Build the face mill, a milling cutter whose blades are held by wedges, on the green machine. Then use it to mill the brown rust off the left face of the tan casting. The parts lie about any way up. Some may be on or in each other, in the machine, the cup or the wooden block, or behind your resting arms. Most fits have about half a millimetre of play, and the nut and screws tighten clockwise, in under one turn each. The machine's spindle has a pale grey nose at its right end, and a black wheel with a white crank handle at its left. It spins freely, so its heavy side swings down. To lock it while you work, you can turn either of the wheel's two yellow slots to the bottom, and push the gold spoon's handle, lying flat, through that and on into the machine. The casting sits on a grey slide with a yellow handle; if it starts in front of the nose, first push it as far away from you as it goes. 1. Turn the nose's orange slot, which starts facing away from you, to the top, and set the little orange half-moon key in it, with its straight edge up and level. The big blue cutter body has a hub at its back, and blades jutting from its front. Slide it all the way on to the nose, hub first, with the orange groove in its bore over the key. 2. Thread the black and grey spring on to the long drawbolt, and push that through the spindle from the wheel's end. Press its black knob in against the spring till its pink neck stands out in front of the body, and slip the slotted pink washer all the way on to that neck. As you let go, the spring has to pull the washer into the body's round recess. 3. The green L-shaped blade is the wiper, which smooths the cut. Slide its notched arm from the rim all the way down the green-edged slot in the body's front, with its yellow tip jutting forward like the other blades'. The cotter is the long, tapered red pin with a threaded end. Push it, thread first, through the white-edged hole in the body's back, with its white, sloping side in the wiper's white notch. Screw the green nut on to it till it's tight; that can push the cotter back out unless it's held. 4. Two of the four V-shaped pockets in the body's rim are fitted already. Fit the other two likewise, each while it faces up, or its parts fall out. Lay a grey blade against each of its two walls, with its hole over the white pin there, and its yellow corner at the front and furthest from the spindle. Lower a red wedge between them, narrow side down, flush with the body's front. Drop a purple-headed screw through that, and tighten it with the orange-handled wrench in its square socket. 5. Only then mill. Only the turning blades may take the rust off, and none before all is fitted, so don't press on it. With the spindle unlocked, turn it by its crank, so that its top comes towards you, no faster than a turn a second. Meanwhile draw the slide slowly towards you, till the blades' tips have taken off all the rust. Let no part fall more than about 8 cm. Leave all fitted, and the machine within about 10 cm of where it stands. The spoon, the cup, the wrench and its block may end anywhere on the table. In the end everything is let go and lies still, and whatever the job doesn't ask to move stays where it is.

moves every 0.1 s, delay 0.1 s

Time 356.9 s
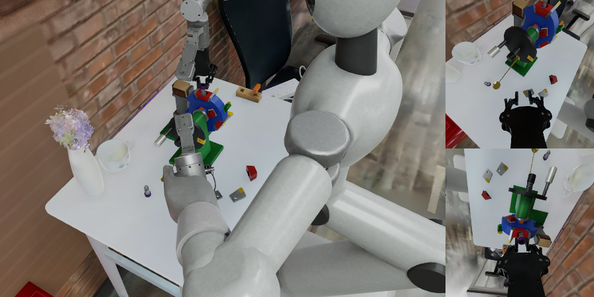C547 R484685486503600500403503522019e553589511 L480709424495576565597489519027e498628310

hold
hold
R501499499
R502496499
R502497499
R501498499
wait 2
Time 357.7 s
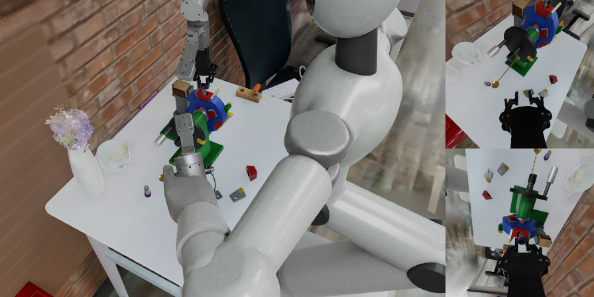C547 R485684486504600500403503522019e553589511 L480709424495576565597489519027e498628310

hold
R502499499501500503490
R504499498503500506490
R504499498502500504490
R504499497502500504490
R504499497502500505490
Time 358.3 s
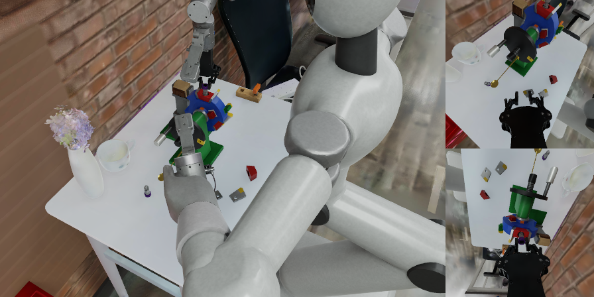C547 R486684485497600504403496523019e556588512 L480709424495576565597489519027e498628310

R504498497501500504490
R501498499
R500499500
hold
hold
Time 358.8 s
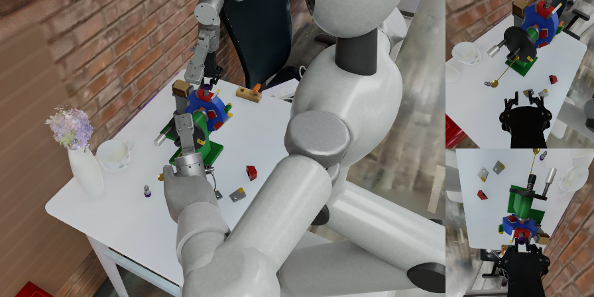C547 R487684484493600505403493522019e558587513 L480709424495576565597489519027e498628310

hold
R499500500500500499490
R499501500499500498490
R498501501
R499502501500500498490
R499503500
R500503500
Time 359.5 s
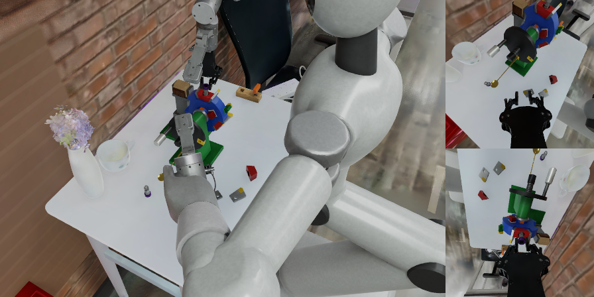C547 R487684484495600504403495523019e557587513 L480709424495576565597489519027e498628310

R500503501
R499503501
R500503500
R499504500
R499505500e498507504
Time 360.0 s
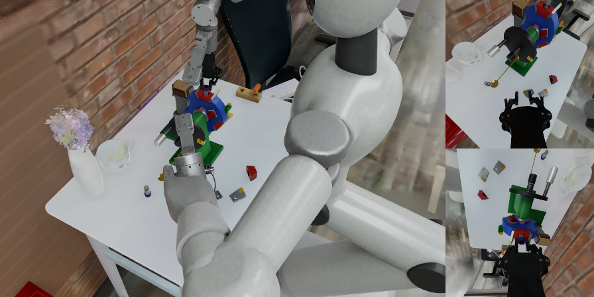C547 R486685485496600504403495523019e557588513 L480709424495576565597489519027e498628310

R500500500
R500500500500500500490
hold
hold
hold
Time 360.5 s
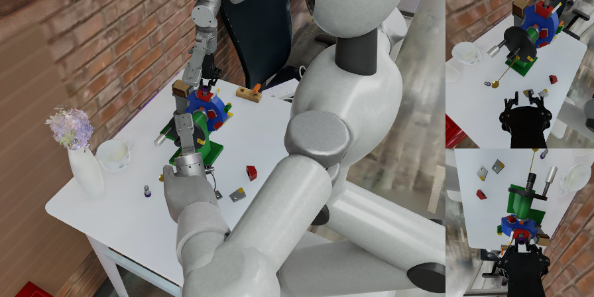C547 R486686485495600505403494522019e556589514 L480709424495576565597489519027e498628310

hold
hold
R501500500499500499490
R502499499
R502499499499500499490
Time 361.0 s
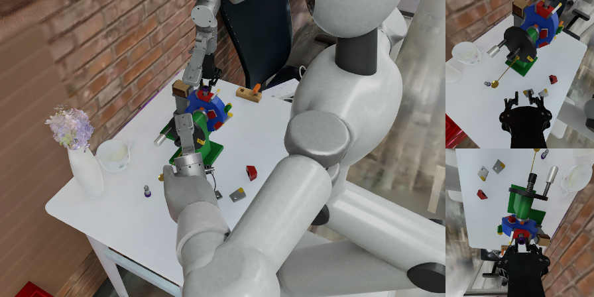C547 R486686485496600504403495522019e556589514 L480709424495576565597489519027e498628310

R501501499
hold
R500502500
R500503500
R500503500
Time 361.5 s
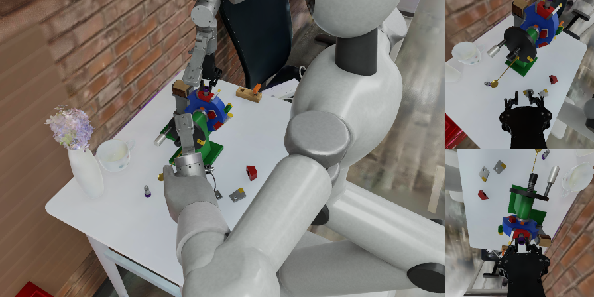C547 R487686485496600504403496522019e556590514 L480709424495576565597489519027e498628310

R500503500
R500503500
R500504500
R500504500
R500504500
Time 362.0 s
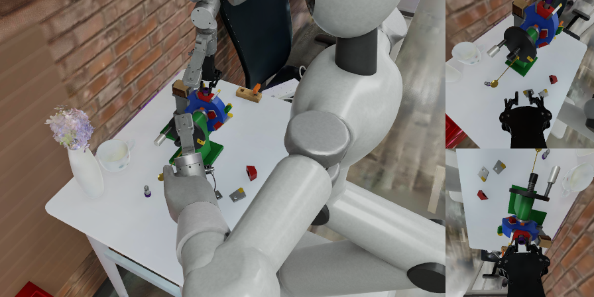C547 R486688484496600504403496522019e556590514 L480709424495576565597489519027e498628310

R500504500
R500504501
R500504501
R500505500
R500504500
